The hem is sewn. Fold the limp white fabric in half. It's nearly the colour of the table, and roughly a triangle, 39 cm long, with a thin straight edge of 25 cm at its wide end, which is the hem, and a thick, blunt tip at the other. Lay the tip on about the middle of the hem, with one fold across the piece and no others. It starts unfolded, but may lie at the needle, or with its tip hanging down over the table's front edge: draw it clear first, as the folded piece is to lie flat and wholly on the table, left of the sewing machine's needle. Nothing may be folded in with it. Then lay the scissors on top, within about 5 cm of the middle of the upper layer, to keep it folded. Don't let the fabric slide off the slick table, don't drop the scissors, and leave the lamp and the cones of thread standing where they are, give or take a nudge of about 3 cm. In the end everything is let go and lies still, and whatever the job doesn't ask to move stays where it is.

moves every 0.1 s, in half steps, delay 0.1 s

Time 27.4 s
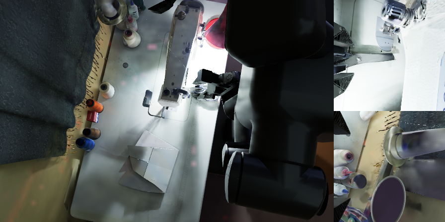C581 R479722387420559490489502599103e605672353 L529780314447584507512499599050e556683238

L522480490500512498490
L521494486500512498490
L515494492500508498490
L513494495500508500490
L509494496500506500490e511498485
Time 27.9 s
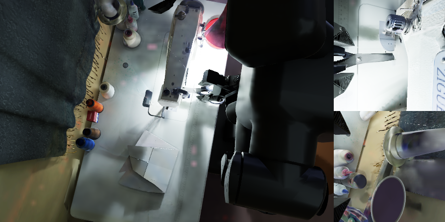C581 R479722387420559490489502599103e605672353 L535775312449585512521499598050e555683229

L511496495500506500490e513496484
L515496492500504498490
L513496495500506498490
L505496497
hold
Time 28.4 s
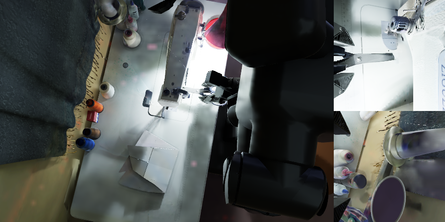C581 R479722387420559490489502599103e605672353 L537775310451586514526500596050e556683226

hold
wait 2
L516496490500510498490
L533492475499520494490
L540492455496528493490
L537490441496532493490
